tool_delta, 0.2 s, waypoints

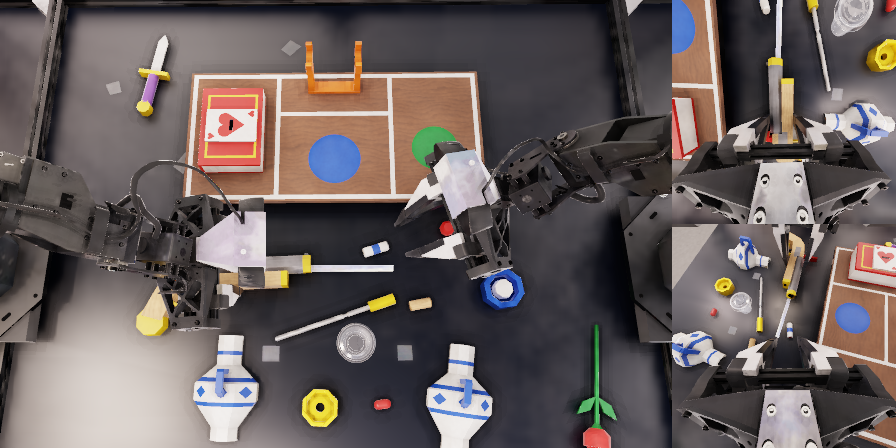R 86 637 164, -71 67 -21, -28 1 96, 35. L -133 676 127, 34 94 1, 4 0 -100, 39. Camera 693, -1 96 27, 100 1 0

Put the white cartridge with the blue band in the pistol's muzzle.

R496502506499500500491 L501499500500499501487
